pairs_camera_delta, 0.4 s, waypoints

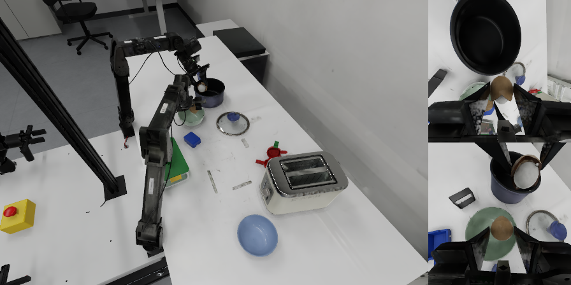R -102 -171 1043, 23 6 97, 97 -5 -23, 48. L -61 -286 1066, 47 66 59, 86 -19 -47, 48. Camera 798, 0 -63 -78

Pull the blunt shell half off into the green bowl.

R: position x=+0 y=+13 z=+16 rotation rx=-0.1 ry=-0.5 rz=-0.1 grip=-43 | L: position x=+0 y=-1 z=+1 rotation rx=+0.1 ry=+0.3 rz=+0.2 grip=-43
